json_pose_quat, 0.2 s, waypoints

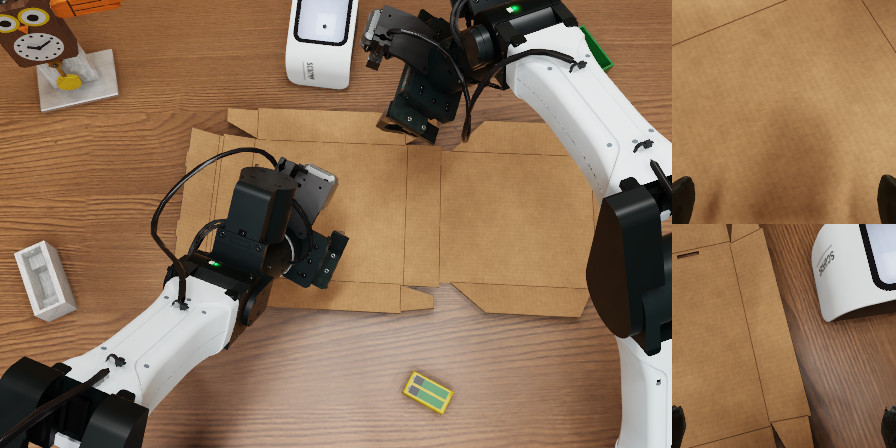R 471 -9 123, 19 54 -82, 95 -31 1, 94. L 325 103 60, 53 -30 -79, -49 -87 0, 83. Camera 35 39 905, 32 3 -95, -1 -100 -4
{"right": {"position": [0.471, -0.009, 0.123], "rotation": [0.171, -0.772, -0.560, -0.247], "gripper": 0.094}, "left": {"position": [0.325, 0.103, 0.060], "rotation": [0.083, 0.915, -0.238, 0.314], "gripper": 0.083}}

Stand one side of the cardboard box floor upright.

{"right": {"position": [0.470, 0.038, 0.058], "rotation": [0.220, -0.699, -0.647, -0.210]}, "left": {"position": [0.326, 0.102, 0.061], "rotation": [0.084, 0.915, -0.238, 0.314], "gripper": 0.082}}
